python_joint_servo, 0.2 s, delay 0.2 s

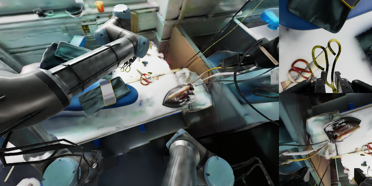R joints 45 -126 111 -95 -71 -42, 373 -372 402, 45 0 -89, 0 100 0, 87. L joints 57 -68 85 -107 -90 -3, 602 70 179, 0 0 -100, 50 87 0, 22. Camera 73 -1 751, 47 0 -88, -1 -100 -1
right.servo_j([0.779, -2.196, 1.946, -1.663, -1.245, -0.730])
right.gripper.move(0.087)
left.servo_j([0.994, -1.191, 1.486, -1.868, -1.573, -0.053])
left.gripper.move(0.022)

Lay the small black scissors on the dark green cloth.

left.servo_j([0.928, -1.372, 1.738, -1.938, -1.574, -0.359])
left.gripper.move(0.000)
